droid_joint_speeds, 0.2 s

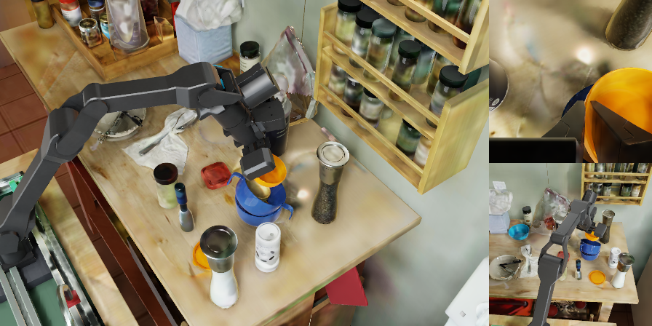R joints -18 126 125 -58 -2 6, 517 -165 150, 48 -13 -87, -39 -92 -8, 2. Camera 50 -813 1001, 36 57 -74, 84 -54 0

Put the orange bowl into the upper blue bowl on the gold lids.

[-0.01, -0.03, -0.24, 0.21, 0.00, 0.00, 1.00]
